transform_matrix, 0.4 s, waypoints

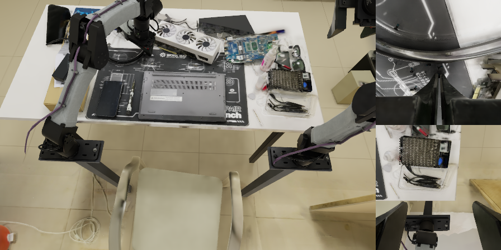R 276 -443 314, 47 -1 -88, 2 -100 2, 87. L 448 176 17, 10 20 -97, 93 -37 1, 3. Camera -240 -13 773, 42 1 -91, 4 -100 1
right matrix: 0.883 0.019 0.468 0.276 0.027 -1.000 -0.011 -0.443 0.468 0.022 -0.884 0.314; gripper: 0.087
left matrix: 0.358 0.929 0.096 0.448 0.907 -0.370 0.202 0.176 0.223 0.015 -0.975 0.017; gripper: 0.003

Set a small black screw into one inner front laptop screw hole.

left matrix: 0.366 0.927 0.081 0.444 0.904 -0.375 0.206 0.179 0.222 -0.003 -0.975 0.018; gripper: 0.000
